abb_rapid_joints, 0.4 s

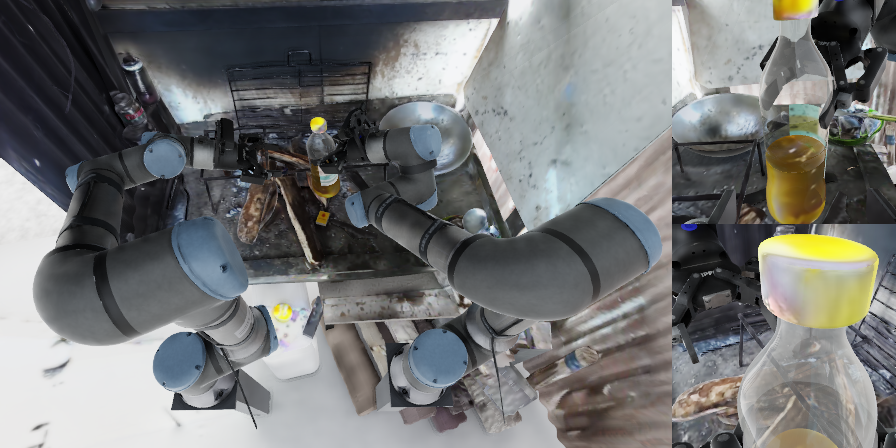R joints -64 -90 -124 -2 122 -27, 506 -18 321, 38 78 -50, 92 -39 8, 70. L joints -66 -87 -114 -103 24 131, 488 87 308, 17 -93 -33, -99 -16 -6, 88. Camera -157 -43 1016, 53 -2 -85, -1 -100 1
T_ROB_R: MoveAbsJ [-63.7,-90.5,-123.8,-1.5,122.4,-26.6], vmax, fine, tool0;
T_ROB_R: g_MoveTo 70.3;
T_ROB_L: MoveAbsJ [-65.5,-87.2,-114.4,-103.3,24.0,130.7], vmax, fine, tool0;
T_ROB_L: g_MoveTo 87.6;

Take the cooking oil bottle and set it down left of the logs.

T_ROB_R: MoveAbsJ [-63.7,-90.4,-123.6,-1.8,122.6,-26.8], vmax, fine, tool0;
T_ROB_R: g_MoveTo 55.3;
T_ROB_L: MoveAbsJ [-68.1,-89.5,-113.9,-101.9,22.8,130.8], vmax, fine, tool0;
